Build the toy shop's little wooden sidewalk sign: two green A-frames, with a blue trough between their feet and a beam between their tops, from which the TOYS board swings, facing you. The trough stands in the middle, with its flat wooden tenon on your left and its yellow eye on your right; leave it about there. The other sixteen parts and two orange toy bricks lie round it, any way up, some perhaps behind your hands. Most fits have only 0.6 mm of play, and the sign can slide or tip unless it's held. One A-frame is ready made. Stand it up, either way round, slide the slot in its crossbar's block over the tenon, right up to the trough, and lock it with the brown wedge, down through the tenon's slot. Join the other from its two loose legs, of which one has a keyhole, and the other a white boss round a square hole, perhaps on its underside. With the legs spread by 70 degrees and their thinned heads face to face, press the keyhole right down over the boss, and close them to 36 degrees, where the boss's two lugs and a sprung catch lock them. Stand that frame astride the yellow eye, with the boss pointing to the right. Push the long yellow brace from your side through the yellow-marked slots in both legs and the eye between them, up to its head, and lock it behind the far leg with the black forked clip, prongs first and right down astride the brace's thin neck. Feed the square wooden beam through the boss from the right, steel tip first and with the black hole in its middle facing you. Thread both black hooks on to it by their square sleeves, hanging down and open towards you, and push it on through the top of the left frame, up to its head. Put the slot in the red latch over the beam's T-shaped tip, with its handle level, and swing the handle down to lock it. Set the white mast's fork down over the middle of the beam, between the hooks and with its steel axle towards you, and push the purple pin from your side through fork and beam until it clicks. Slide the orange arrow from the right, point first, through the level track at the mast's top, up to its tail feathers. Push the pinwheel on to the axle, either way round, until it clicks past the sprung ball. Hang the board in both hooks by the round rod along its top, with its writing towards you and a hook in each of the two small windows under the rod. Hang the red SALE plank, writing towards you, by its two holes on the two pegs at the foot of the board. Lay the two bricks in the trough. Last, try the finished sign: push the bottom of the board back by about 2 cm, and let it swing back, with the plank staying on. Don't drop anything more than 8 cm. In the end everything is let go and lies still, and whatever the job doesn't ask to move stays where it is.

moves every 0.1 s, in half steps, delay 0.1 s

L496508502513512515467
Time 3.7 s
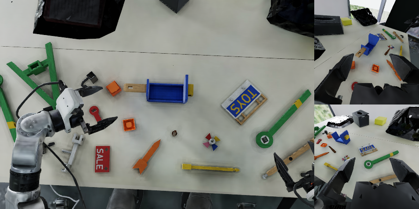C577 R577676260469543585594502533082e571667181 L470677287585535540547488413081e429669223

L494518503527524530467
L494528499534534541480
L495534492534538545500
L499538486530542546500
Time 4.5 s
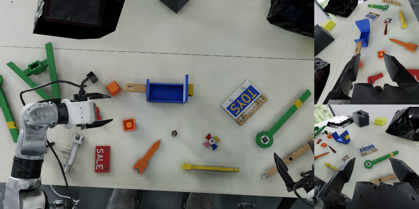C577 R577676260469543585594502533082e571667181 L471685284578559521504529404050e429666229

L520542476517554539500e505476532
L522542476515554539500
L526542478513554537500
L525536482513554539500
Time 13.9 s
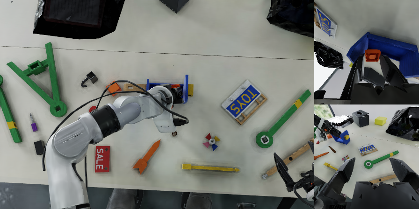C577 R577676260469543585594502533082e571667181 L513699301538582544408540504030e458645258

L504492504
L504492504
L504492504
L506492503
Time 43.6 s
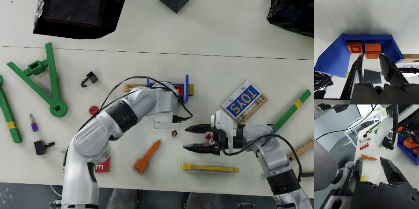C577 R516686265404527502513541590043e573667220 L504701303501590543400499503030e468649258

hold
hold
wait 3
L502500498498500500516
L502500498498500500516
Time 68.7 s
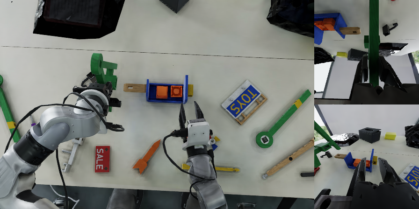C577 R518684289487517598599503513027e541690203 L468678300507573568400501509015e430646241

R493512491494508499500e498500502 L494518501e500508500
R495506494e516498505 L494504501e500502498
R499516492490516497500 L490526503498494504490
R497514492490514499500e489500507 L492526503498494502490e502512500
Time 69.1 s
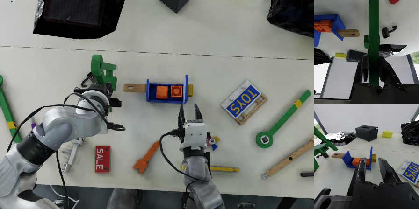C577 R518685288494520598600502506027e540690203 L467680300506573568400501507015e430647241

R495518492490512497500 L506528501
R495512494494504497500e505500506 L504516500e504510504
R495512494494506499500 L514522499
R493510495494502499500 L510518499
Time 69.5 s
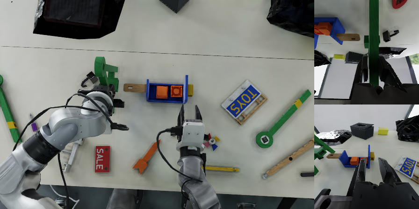C577 R519686288502524597600501498027e538690204 L468684301504574567400501505015e431649242

R493510495 L514516497
R494508497 L502508498
R494504497 L502504498
R494504497
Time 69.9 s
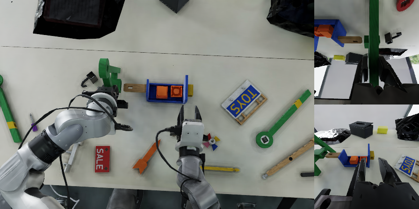C577 R519687288503526597600501497027e538690205 L470686301504574568400501505015e432651242

R494504497
R494504497
R496502498
hold
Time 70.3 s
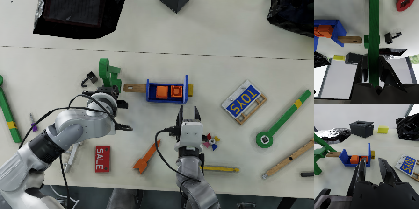C577 R518687287503526597600501497027e538690205 L470686301503574568400501504015e432651242

hold
hold
Re506500501 Le500500500
R497506512
R494510527
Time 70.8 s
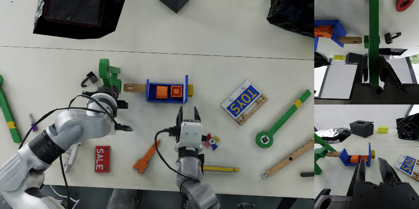C577 R518688288502526596600501497027e538690205 L470687300503574568400500505015e432651242

R497510534
R499510532
R504508528
R501506516
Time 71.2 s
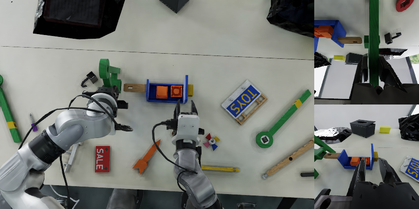C577 R516689292502526596600500498027e538690209 L470687300503574568400500505015e432651242

R503502514
R501500516
R502500520
R502502518
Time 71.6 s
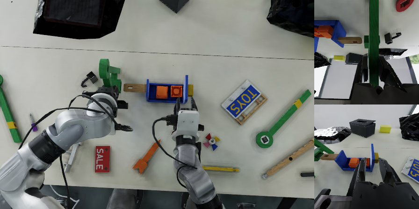C577 R517691295502527596600500498027e538689211 L470687300503574568400500505015e432651242

R504500518
R503498514
R503496508
R500496504
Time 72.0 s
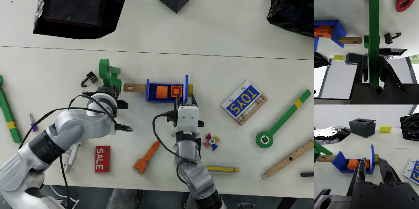C577 R517691297502527596600500498027e538689213 L470687300503574568400500505015e432651242

R500496504
R500496504
R500494504
R502494502
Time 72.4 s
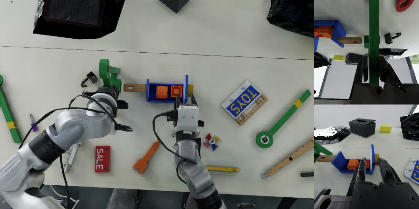C577 R517691297502527596600500498027e537689213 L470687300503574568400500505016e432651242

hold
hold
R500498500500500500472
R500500500500500500472
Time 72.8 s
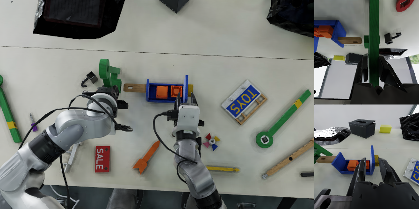C577 R517691298502526596600501498021e537689213 L470687300503574568400500505016e432651242

R500500500500500500486
R498500500500498500494
R498500500500498500494
R498500500500498500494
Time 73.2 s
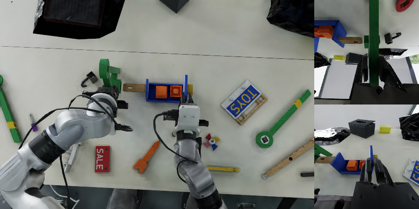C577 R517691298502526596600501498007e537689213 L470687300503574568400500505016e432651242

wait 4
L500504498
L502508496498500500490
L502508498
hold
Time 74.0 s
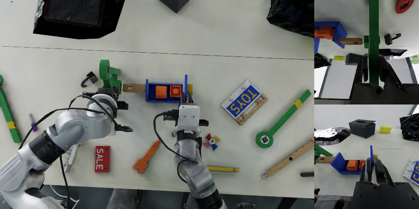C577 R517691298502526596600501498007e538689213 L470687300503574567400500505016e432651242

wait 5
L502500500
L504500498
L508500497
L512500499
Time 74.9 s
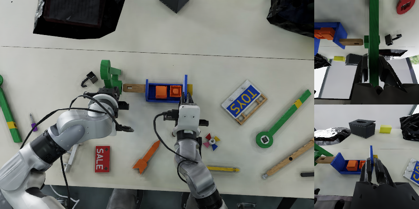C577 R517691298502526596600501498007e538689213 L470688300503574567400500504016e433652243

L518500498
L522500498
L516500497
L516500497
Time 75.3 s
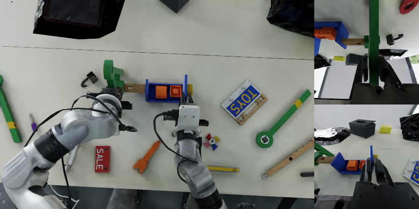C577 R517691298502526596600501498007e538689213 L472688300502574567400500504016e434652244

L518498496
L518498496
L516500499
L514498499498504496490
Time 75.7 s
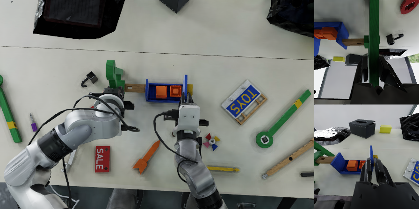C577 R517691298502526596600501498007e538689213 L473688300500574567400498503015e435653244

L514498499498504496490
L512498497497504494490
L510498499
L506498499
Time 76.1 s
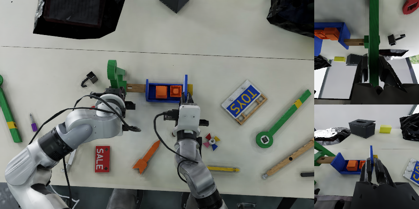C577 R517691298502526596600501498007e538689213 L474688300502575567400499504015e435653245

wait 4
L508498499
L514498497
L518498496500502498490
L520498498
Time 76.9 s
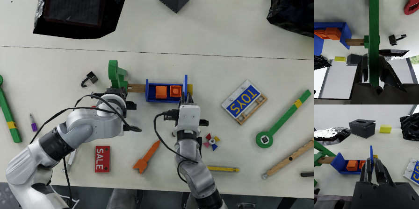C577 R517691298502527596600501498007e538689213 L475688300502575566400499504015e436653245

L524498498
L528498498
L526498498
L524498498
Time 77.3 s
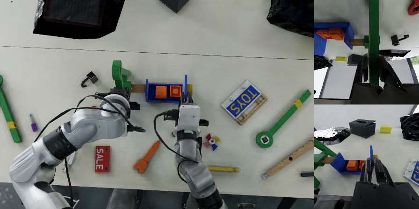C577 R517691298501527596600501498007e538689213 L477688300503575566400500504015e437654246

L522498500
L522498500
L524498500
L522498498
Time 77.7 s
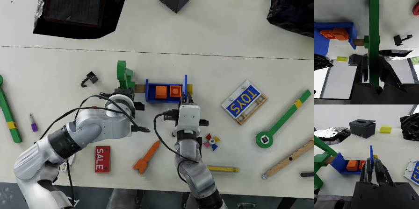C577 R517691298501527596600501498007e538689213 L480688299503575566400500504015e439654247

L522498498
L522496498
L524498498
L524498500
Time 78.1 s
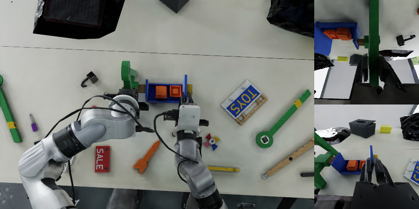C577 R517691298501527596600501498007e538689213 L482688299503575566400500504015e441655248

L524496500
L520496498
L520496498502504498490
L524496498e507490507
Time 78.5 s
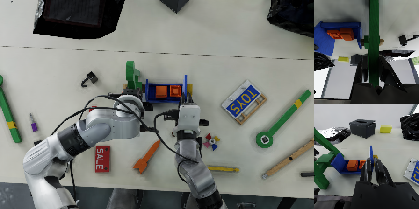C577 R517691298501527596600501498007e538689213 L485688299502575566400500504015e442655249

L528496498502504496490e509488509
L528496496502504496490
L522496496
L518496496
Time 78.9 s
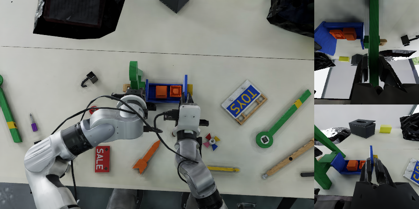C577 R517691298501527596600501498007e538689213 L487688299503575566400501504015e443654250

L516496497
L516496497
L514496497
L514496497
L512496497
L512496499
L508496499
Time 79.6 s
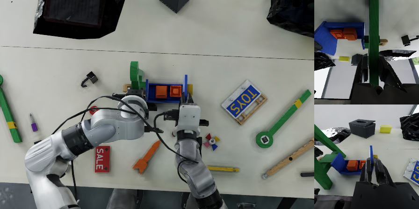C577 R517691298501526596600501498007e538689213 L487688299503575566400500504015e443654250

L504496500500502500490
L502496500
L502496500
L502496500502502500524
L502496500502502500524
L500496502502500502519
L490500505
L488502503500496504500
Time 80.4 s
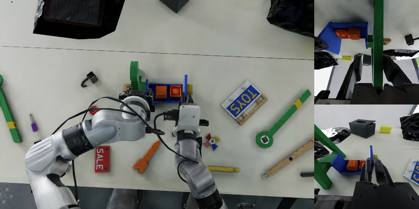C577 R517691298501527596600501498007e538689213 L489687299506574567400502507037e444654251

L486504503498494504500
L490504503
L492504501
hold
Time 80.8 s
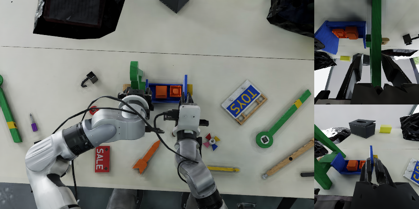C577 R517691298501527596600501498007e538689213 L488687299504574567400501505037e444654251

hold
hold
R500500500500500500524
R500500500500500500524
R500500500500500500518
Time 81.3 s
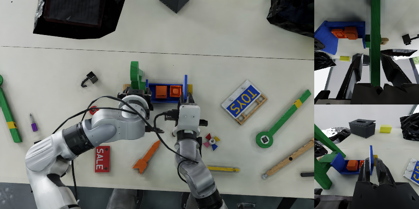C577 R517691298501527596600501498019e538689213 L488687299503574567400500504037e444654251

hold
hold
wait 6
L499494484
L497488468
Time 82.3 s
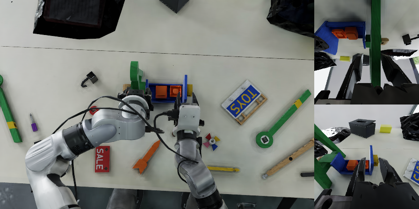C577 R517691298501527596600501498029e538689213 L488687299503575567400500505037e443654251

L496482458
L496478456
L498478456
L498478454e483476493
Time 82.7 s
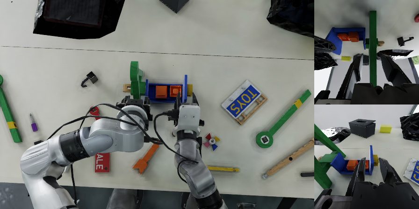C577 R517691298501527596600501498029e538689213 L487685292503575566400500505037e441654249

L496480454e484470495
L494484452
R498504478 L499494466
R496510458 L499496486
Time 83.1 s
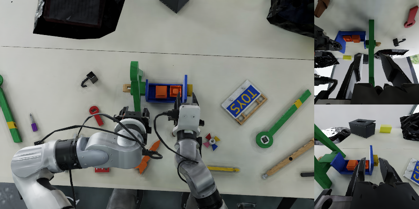C577 R517691297502527596600501498029e538689212 L487681284504574567400500505037e439650248

R501510446 Le496474502
R506506449 L496500502e496470502
R531498467 L496502500
R555494481502496500500 L500508496
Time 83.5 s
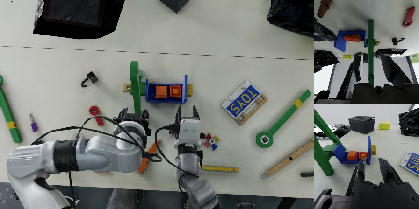C577 R518694289502528596600500498029e541690204 L487680283503574567400500505037e438647248

R560492473494482499500 L498502500
R554494455486468497500 Le500474502
R519494444470458499500 Le500470504
R489494443458454502500
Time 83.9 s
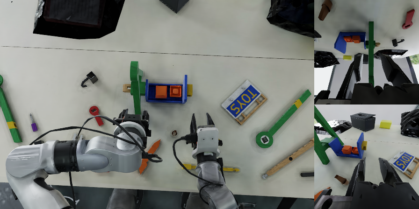C577 R527694283491533594599497511029e550688200 L487681283503574567400500505037e438646248

R463500441449454496500 L500506498
R460512435445456489500
R446526438448460482500
R441540445454464480500 L500496502e502476502
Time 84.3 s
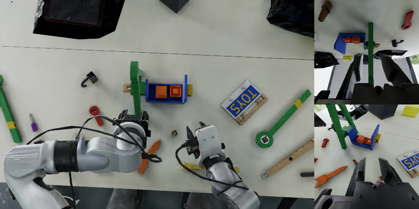C577 R520692275469555577593501537029e553687209 L486681283503575566400500505037e438644249

R450540456465470487500 L500496502e502472502
R461528467475480494500
R484516483488492497500e517490509 L498506498
R493508491494496501500e516492503
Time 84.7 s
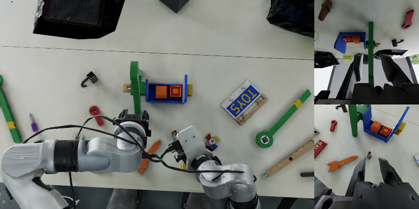C577 R512697269463570561586501551029e553685218 L486681283503575566400500504037e438641249

R500504498
hold
hold
R504502500
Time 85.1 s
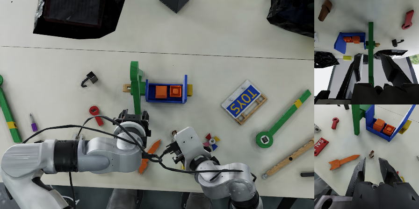C577 R512697268463571560586501552029e554684219 L486681283503575566400500505037e438641249

R504502500
R504500502
R504500502
hold
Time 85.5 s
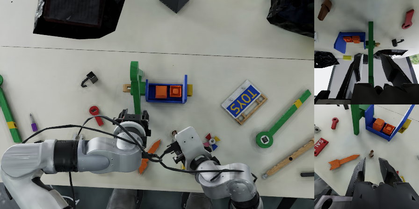C577 R512697268463571560586502551029e554684218 L486681283503575567400500505037e438641249

hold
hold
R497512506
R493526513500502500500
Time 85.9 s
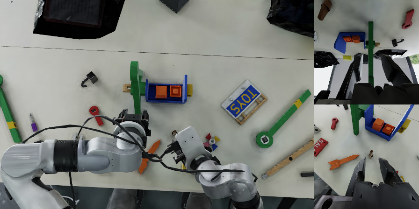C577 R512698268462571559586503551029e554684218 L486681283503574567400500505037e438641249

R491532517
R491530515
R491524513e526486502
R495518507e524486504
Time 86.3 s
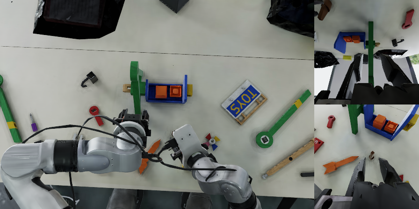C577 R511702271463571560586502550029e555684217 L486681283503574567400500505037e438641249

R492514505
R488512505
R493514509
R495514510
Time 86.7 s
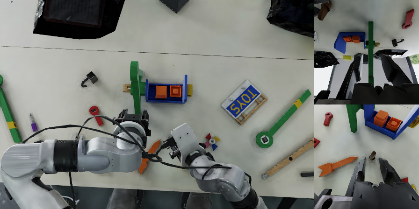C577 R510705272463571559586503551029e558683217 L486681283503574567400500505037e438641249

R495514508
R497508506
R499502506
hold
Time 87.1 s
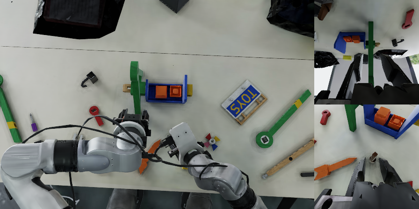C577 R509708272463571559586503551029e558683217 L486681283503574567400500505037e438641249

hold
hold
R500498502502500498470
R500498502502500500470
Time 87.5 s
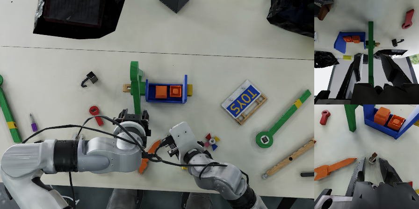C577 R509708273463571560586503551023e558683218 L486681283503574567400500505037e438641249

R500500500502500500484
R498500500502500500487
R498500498500500500487
R500500498500500500487
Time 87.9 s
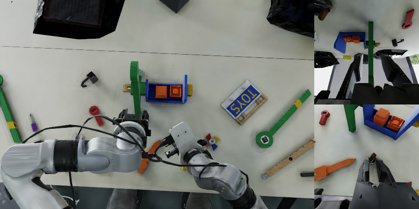C577 R509707273463571560586502551013e558683218 L486681283503574567400500505037e438641249

hold
hold
hold
hold
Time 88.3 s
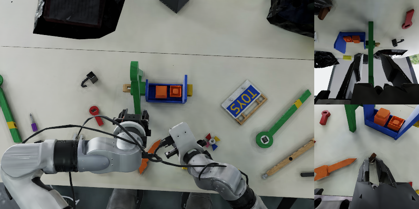C577 R509707273463571560586502551013e557683218 L486681283503574567400500505037e437640248

R504474496 L498498500486502481492
R505450490 L496496502475506462492
R502446482495504516490 L501498494464504451494
R498458478491506531490 L518502480457506448500
R500470482490512547490e526498458 L532502471455504446500
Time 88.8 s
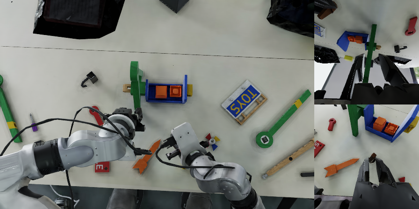C577 R510701271461570560587507549013e556683217 L485681283520581555402521504030e432638243

R495468486493512557490e527498445 L533498469455502446500
R495456494502510564490 L537494467457500446500
R494442505512508567490 L539490468457498446500
R510436517523508560490 L542488470459496443500
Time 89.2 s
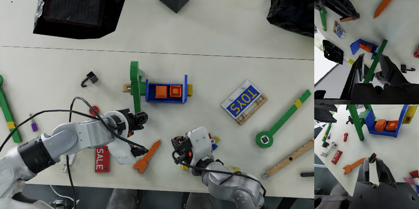C577 R510696268444557560583538542013e560684208 L490681278546582533414550495030e430638240

R514432523529506560490 L544488472459496443500
R521432528539506553490 L544490472461496443500
R527438530542508548490 L544490472461496441500
R528446524550508542490 L546492470463494441500
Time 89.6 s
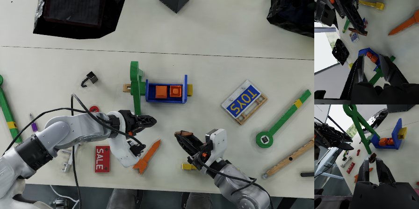C577 R513685271432524569568557547013e559684197 L497680274570569517434572478030e429641239

R527454514555506535490 L544494472463492441500
R513462493560500525490 L542496474467490441500
R500468476562494517490 L538496479469488439500
R494482476541494508490 L529490483472484438500e503558488
